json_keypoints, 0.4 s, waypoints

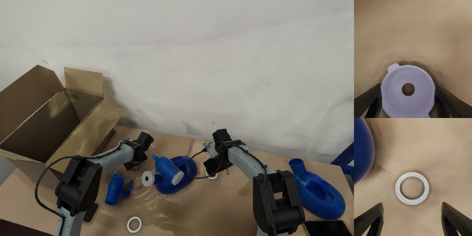R 389 -223 70, 21 11 -97, 47 -88 0, 68. L 457 174 24, 38 31 -87, 63 -78 0, 62. Camera -42 -52 864, 69 0 -73, 0 -100 0
{"right": {"points": [362.9, -236.5, 186.3, 367.9, -183.9, 69.9, 409.2, -262.1, 69.9]}, "left": {"points": [411.5, 136.5, 128.3, 483.0, 142.4, 23.8, 431.6, 205.8, 24.1]}}

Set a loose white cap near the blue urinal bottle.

{"right": {"points": [362.8, -236.5, 186.3, 367.4, -183.6, 69.8, 409.0, -262.5, 69.8]}, "left": {"points": [405.9, 85.4, 275.1, 485.9, 91.9, 183.6, 464.5, 125.8, 176.4]}}
